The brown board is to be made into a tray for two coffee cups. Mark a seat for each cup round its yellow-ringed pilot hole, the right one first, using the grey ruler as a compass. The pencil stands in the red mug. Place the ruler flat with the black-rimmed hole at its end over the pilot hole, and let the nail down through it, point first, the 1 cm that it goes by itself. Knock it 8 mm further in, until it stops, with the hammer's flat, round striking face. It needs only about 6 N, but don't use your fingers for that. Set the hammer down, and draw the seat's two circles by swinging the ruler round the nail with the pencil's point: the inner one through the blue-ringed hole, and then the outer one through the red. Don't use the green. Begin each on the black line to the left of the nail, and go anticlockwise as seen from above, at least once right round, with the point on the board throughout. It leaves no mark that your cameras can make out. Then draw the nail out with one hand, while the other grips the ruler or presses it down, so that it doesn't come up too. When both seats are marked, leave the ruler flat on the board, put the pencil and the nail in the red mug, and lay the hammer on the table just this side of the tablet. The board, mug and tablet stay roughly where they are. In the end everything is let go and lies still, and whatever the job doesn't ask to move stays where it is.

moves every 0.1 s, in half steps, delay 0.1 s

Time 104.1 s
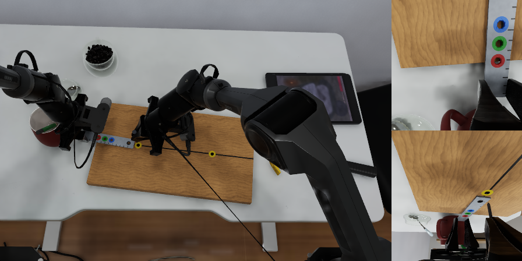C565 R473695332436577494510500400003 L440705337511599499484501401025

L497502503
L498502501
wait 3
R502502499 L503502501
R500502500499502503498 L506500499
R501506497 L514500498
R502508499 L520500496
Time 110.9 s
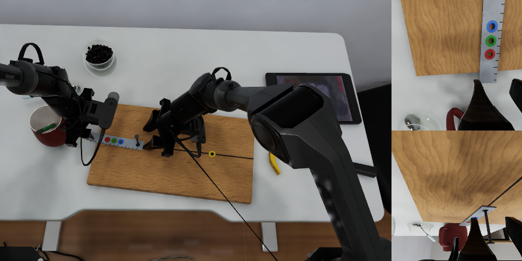C565 R482697333437577495509500400058 L445694336512599500485501401029

R557486497527478488500 L500454470492472492500
R556492497533472485500 L495472474492462491500
R554498498536470482500 L490482478491454489500
R553498501536468482500 L489486481490452487500
R554498503536466482500 L487488481490450487500
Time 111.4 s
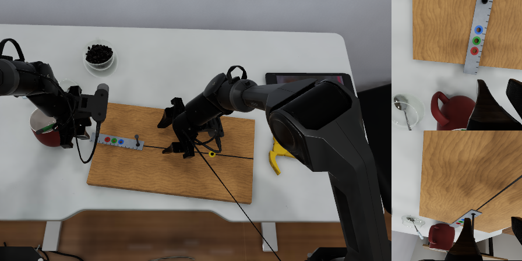C565 R493695332445583499528517405059 L444687332517598499508497400029

R553498501536464482500 L490488483490452487500
R555500500536464482500 L488488483490452487500
R555500500533464481500 L489488485490452487500
R553498501533464481500 L489486485490450487500
R554498503533464481500 L489486485490450487500
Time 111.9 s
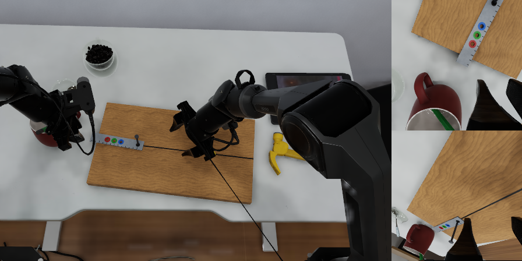C565 R502695330454589503553530421059 L441684329525597500538490408029

R554498503533462481500 L489486485490450487500
R554498503531462480500 L489488485490452487500
R555496502531460480500 L489488485490452487500
R555496502529460481500 L489488485490452487500
R555496502528460479500 L489488485491450489500
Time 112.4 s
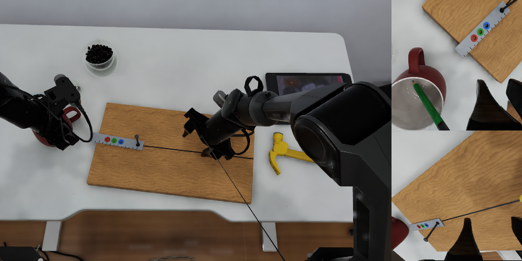C565 R511695329462592509573536441059 L438682326532595503562482424029

R554498503528460479500 L489486485491450489500
R555498502528460479500 L488486488493450488500
R555496502528458479500 L485488491493450488500
R555496502526458480500 L483488492493452488500
R554496503525458478500 L484490494493454490500
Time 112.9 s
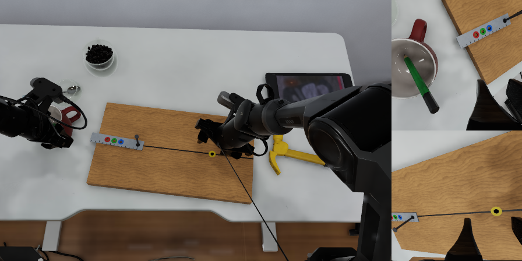C565 R522695328471595515591532473059 L436678323538592509582471451029

R554496503525458478500 L486490493493458490500
R555496502524456476500 L489494496495468493500
R557496501523456477500 L492496497496476495500
R557494501523456477500 L496498500499486498500
R555494502521456478500 L496500500499492498500
